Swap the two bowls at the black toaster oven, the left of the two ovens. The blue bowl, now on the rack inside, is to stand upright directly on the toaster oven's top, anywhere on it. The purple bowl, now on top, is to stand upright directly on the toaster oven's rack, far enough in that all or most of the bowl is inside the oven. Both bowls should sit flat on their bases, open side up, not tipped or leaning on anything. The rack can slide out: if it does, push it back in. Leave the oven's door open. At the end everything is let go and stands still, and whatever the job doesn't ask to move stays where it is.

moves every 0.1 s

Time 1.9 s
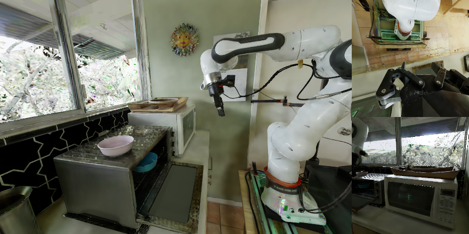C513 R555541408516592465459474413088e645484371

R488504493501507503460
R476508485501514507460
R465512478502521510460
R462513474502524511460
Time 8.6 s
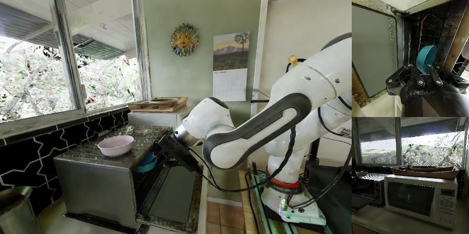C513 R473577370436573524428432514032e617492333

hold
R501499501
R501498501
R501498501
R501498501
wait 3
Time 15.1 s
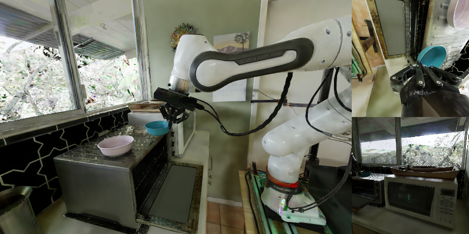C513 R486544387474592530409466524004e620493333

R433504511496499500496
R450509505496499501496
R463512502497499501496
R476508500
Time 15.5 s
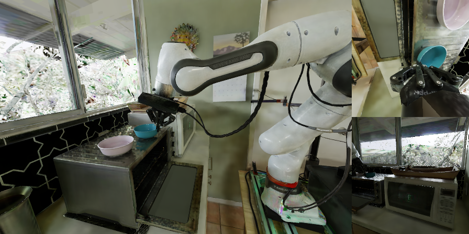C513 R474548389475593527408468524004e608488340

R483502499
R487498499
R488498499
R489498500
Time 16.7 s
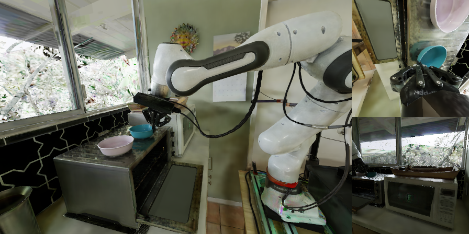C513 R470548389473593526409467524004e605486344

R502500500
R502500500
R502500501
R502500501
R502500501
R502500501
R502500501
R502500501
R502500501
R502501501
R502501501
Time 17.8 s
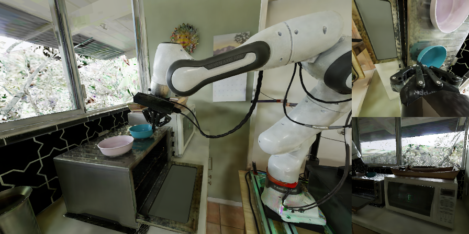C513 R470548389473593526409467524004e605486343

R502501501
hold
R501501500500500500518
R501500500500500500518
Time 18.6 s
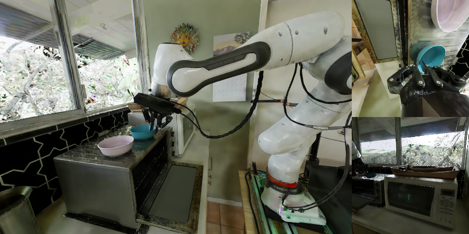C513 R471548389473593527409467524022e605487343

hold
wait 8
R504486495
R508471491
R507461480499499500500
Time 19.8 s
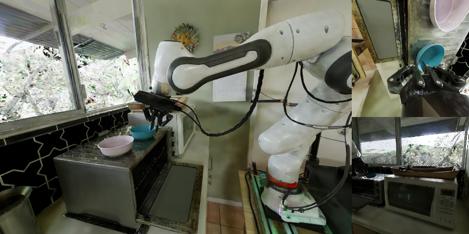C513 R471545389473593526409467525022e606486343

R504456469498498501500
R494468454496497501500
R486481443494497502500
R479491437493498502500
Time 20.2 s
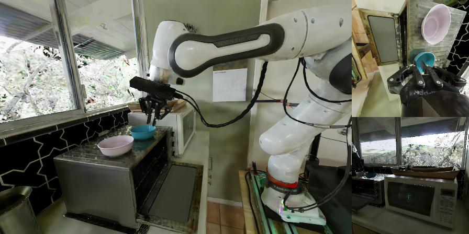C513 R469537376470593521409466523022e607486343

R475497434492498502500
R472498434490497501500
R470497436489497501500
R476495457491498501500
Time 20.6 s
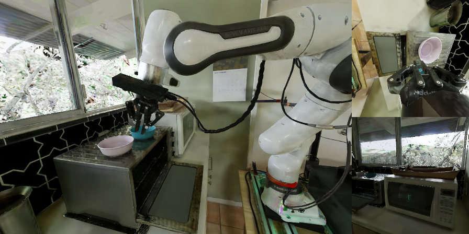C513 R464538358468594514409466523022e605487343

R483494476494499501500
R490493491496500500500
R493494496
R495495496
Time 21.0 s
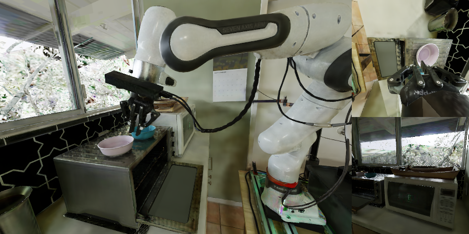C513 R460537353467594509409466524022e602486345

R496496496
R497497496
R499498498
hold
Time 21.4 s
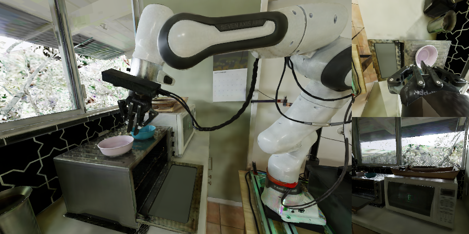C513 R459536352468594508409467524022e601486346

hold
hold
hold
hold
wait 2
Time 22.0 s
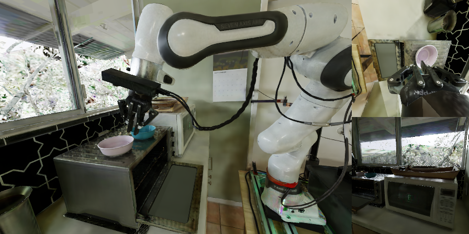C513 R460536352468594508409467524022e601486346

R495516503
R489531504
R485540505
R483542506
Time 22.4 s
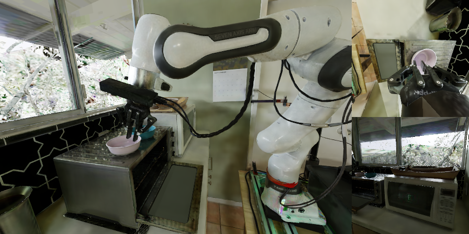C513 R458543352470595509408469524022e599486346

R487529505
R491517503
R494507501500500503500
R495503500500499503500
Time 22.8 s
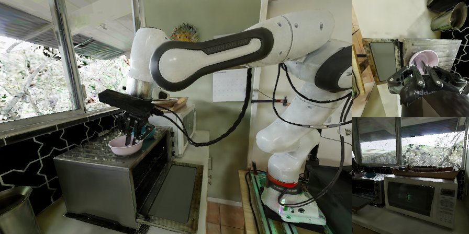C513 R456548353470595509408469525022e596487346

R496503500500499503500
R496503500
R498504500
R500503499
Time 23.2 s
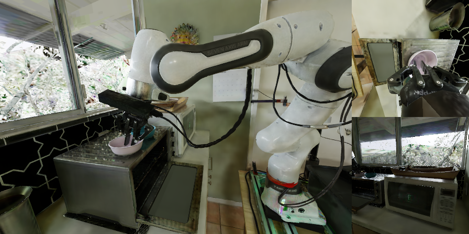C513 R455549354468594509409467525022e597487346

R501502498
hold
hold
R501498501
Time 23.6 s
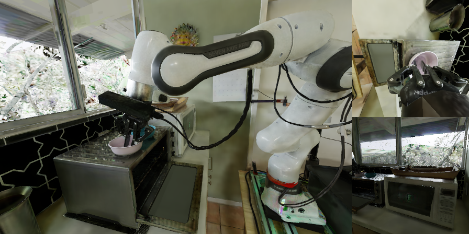C513 R455549353468594509409466524022e597487346

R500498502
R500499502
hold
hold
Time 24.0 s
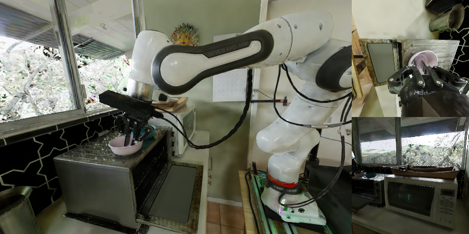C513 R455549353467594509409466524022e597486347

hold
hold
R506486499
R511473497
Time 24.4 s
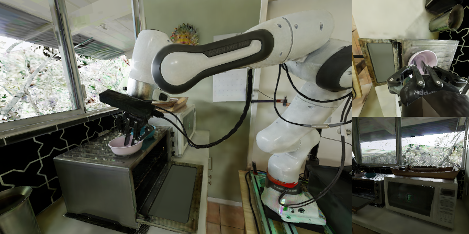C513 R455548353467594509409466524022e598486347

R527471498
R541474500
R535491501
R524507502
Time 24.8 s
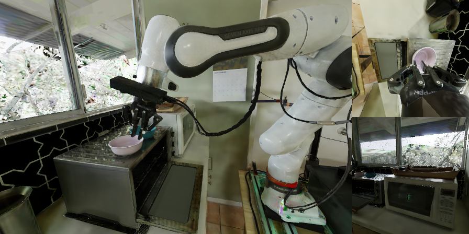C513 R463541353467594506409466523022e605485347

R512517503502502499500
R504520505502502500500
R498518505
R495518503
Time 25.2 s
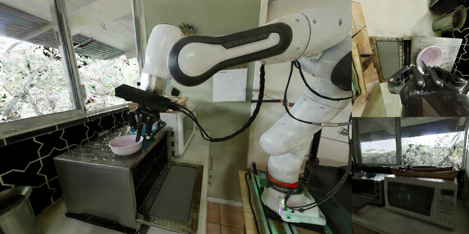C513 R465546354468595507408467524022e606485346

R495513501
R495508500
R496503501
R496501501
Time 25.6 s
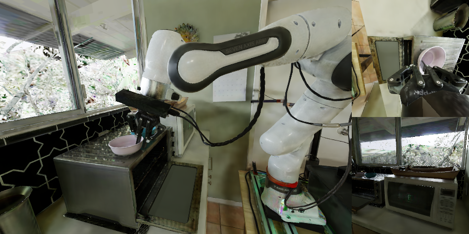C513 R465549354468594508408467523022e606485346

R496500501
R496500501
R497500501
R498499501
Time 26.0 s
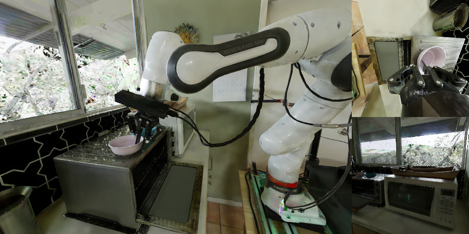C513 R464549354468594508409467524022e606486345

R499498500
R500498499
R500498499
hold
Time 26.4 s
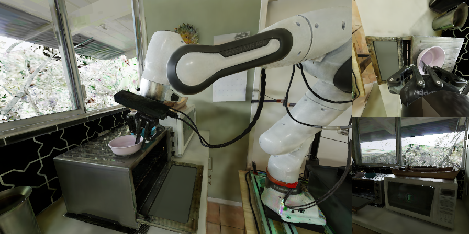C513 R464549354467594509409466524022e606486343

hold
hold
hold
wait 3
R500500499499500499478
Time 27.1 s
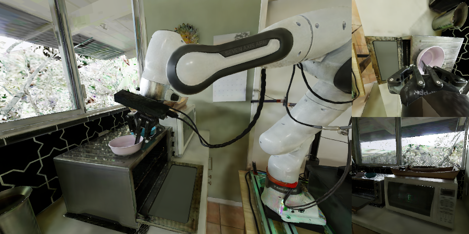C513 R464549354467594509409466524020e606487343

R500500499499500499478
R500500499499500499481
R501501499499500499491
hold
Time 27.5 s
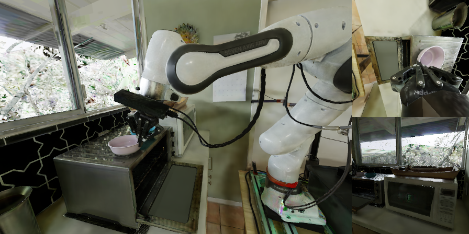C513 R463549354467594509409466524003e606486343

hold
hold
hold
hold
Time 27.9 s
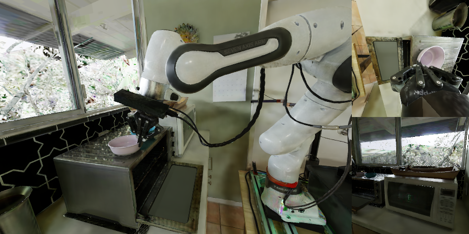C513 R463549354467594508409466524003e606486344

hold
hold
R506488499
R512475498
R532475496
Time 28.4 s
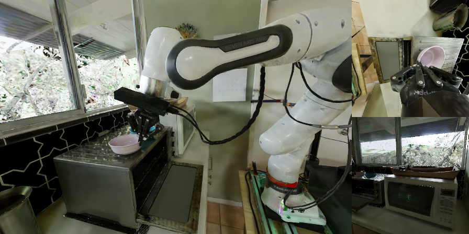C513 R465547353469595507408468525003e607486344

R550478495
R564487494
R572494495504501503497
R576499498505501504497
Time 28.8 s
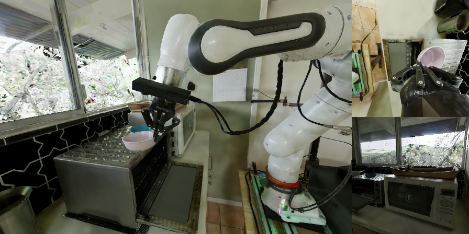C513 R481543349471596505407471524003e620488341

R577502501505502505497
R567518505504502506497
R556534508504502507497
R536551512504502508497
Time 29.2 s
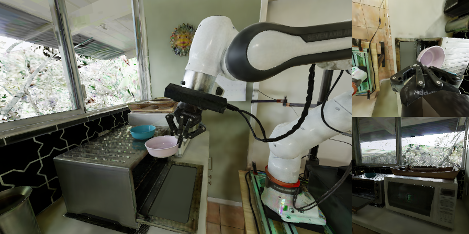C513 R499549345471595506408470524003e637495335

R518560515504502510497
R505565517504501511497
R499567517504501511497
R499545515504501509497
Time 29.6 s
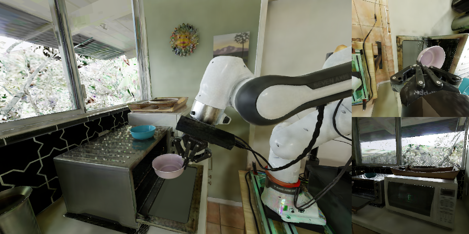C513 R501569347466594508409465524003e643500332

R500522513503501507497
R499503510502500506497
R498495508501500506497
R498494507501500506497
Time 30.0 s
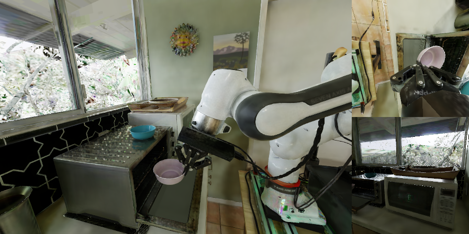C513 R501574348465593510410463524003e643500331

R499494507501500506497
R501496507501500504497
R502497505501500503497
R502498503
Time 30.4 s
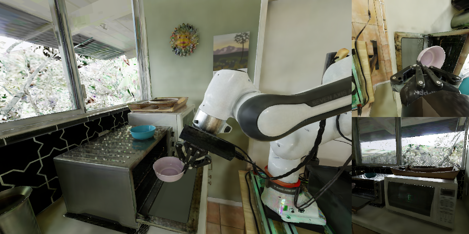C513 R501573349461591511412460524003e645501331

R501498502
hold
hold
hold
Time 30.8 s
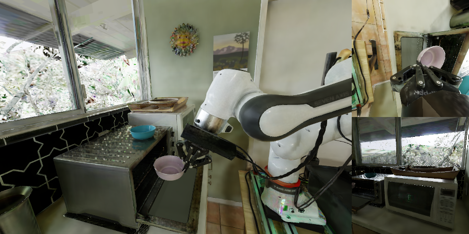C513 R501572350460591511412459524003e646502331

hold
hold
hold
hold
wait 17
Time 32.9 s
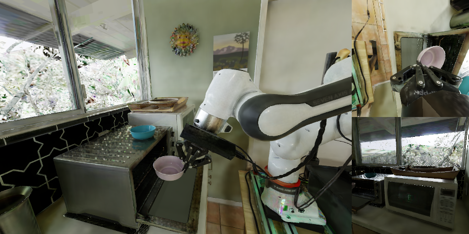C513 R501572350460591511412459524003e645501331

hold
R480501505501500503497
R459502510503500506497
R440504515504500509497
R430506517503500510497
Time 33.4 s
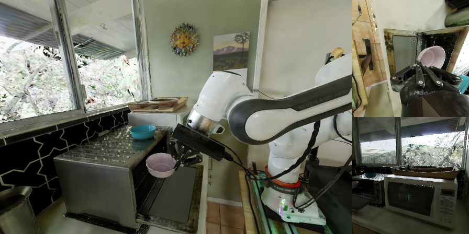C513 R491572353455588514415453522003e638499330

R434508514502500509497
R440508509501500508497
R456510502500499506497
R468511498499499504497
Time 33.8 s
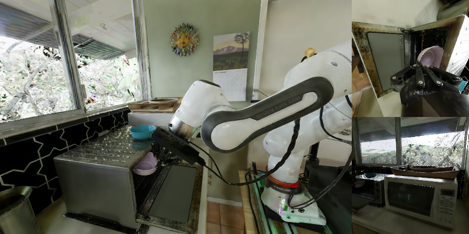C513 R476574359450585517418447522003e622495329

R482508495499498503497
R490505494
R495502493
R497501494
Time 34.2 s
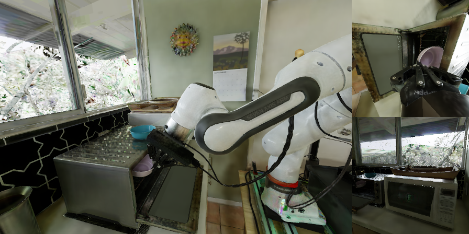C513 R472576359449585515418447522003e618493331

R497501494
R498501495
R499502496
R500502498
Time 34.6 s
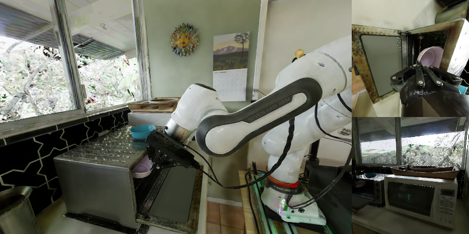C513 R472576357448584515419446521003e618493331

hold
R501501502
R501501502
R501501502
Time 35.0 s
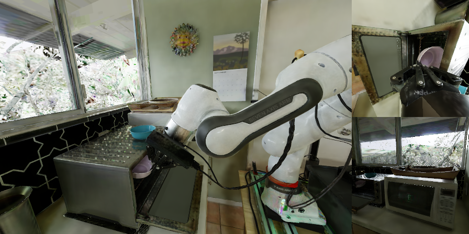C513 R471576357447584515419445521003e618494331

R501501502
hold
hold
hold
hold
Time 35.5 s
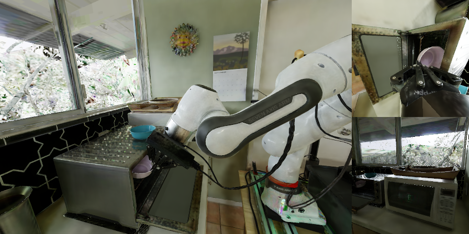C513 R472576357448584515419445521003e618493331

R500498500500500500519
R500496500500500500519
R502485499500500500517
R504474499500500500508
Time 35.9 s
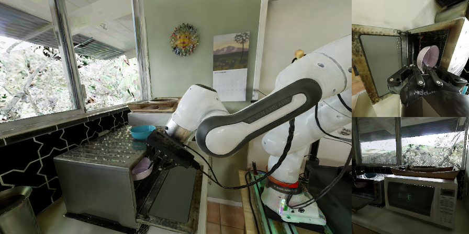C513 R471575358447583515419445522022e618493331

R511464496
R519460493
R533460490
R545461488503500498500
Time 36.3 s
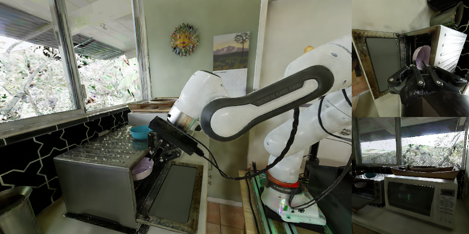C513 R474566356446583512420445523022e623494332

R554462488504500498540
R560464490505501498540
R547475496504503499540
R533485502504504499540
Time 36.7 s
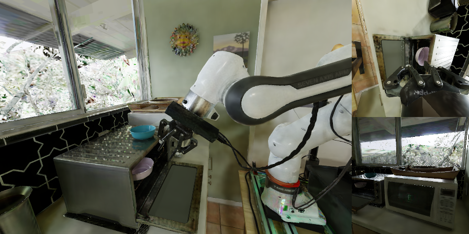C513 R486555351446583512419445520048e639500330

R521495507504504499540
R514499509503504498535
R511500508502503498525
R510499506501503498516
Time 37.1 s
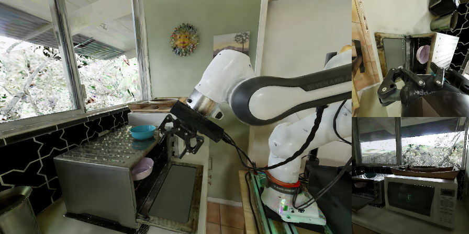C513 R489555352446583514419445521085e642502328

R509498504501502498507
R507498501
R504499499
R502500498
